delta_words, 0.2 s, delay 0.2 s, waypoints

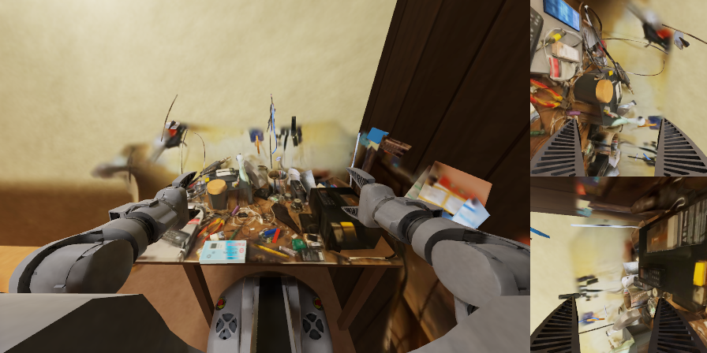R 264 296 430, -3 30 95, 0 95 -30, 119. L -228 311 431, 0 33 94, -1 -94 33, 119. Base. Camera 592, 0 50 86, 100 0 0

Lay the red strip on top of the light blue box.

R right 0 close 1 L right 0 B519499500
